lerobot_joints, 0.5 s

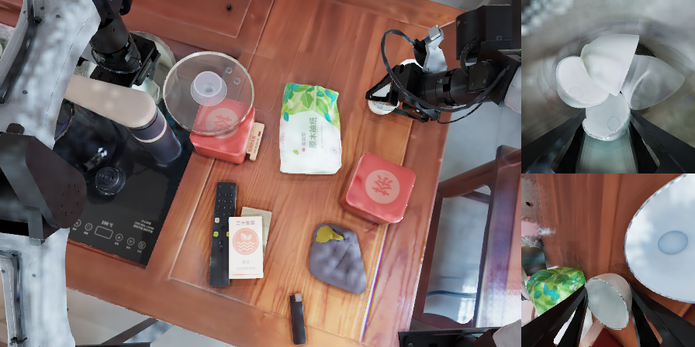R joints 1 120 81 -32 -30 20, 449 -219 32, 27 51 -82, -15 -81 -56, 55. L joints -9 149 143 -86 0 -74, 478 230 43, -5 1 -100, 90 -42 -5, 54. Camera 163 30 626, 25 -3 -97, -4 -100 2
{"right_j1.pos": 0.9, "right_j2.pos": 120.0, "right_j3.pos": 81.0, "right_j4.pos": -32.3, "right_j5.pos": -30.4, "right_j6.pos": 19.6, "right_grip.pos": 57, "left_j1.pos": -9.5, "left_j2.pos": 149.2, "left_j3.pos": 142.5, "left_j4.pos": -86.2, "left_j5.pos": 0.0, "left_j6.pos": -74.5, "left_grip.pos": 55}

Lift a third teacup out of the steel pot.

{"right_j1.pos": 1.0, "right_j2.pos": 120.2, "right_j3.pos": 81.0, "right_j4.pos": -32.6, "right_j5.pos": -30.2, "right_j6.pos": 19.6, "right_grip.pos": 52, "left_j1.pos": -10.2, "left_j2.pos": 149.5, "left_j3.pos": 143.3, "left_j4.pos": -87.0, "left_j5.pos": 0.1, "left_j6.pos": -75.0, "left_grip.pos": 50}
